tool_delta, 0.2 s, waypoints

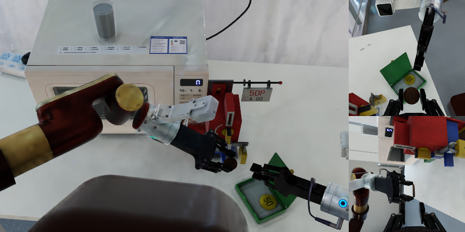R 179 755 459, -82 23 52, 29 96 4, 26. L 119 763 494, 84 51 -16, -26 13 -96, 31. Camera 939, 0 78 63, 100 0 0

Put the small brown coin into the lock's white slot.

R500500500500500500501 L507499498500502500493
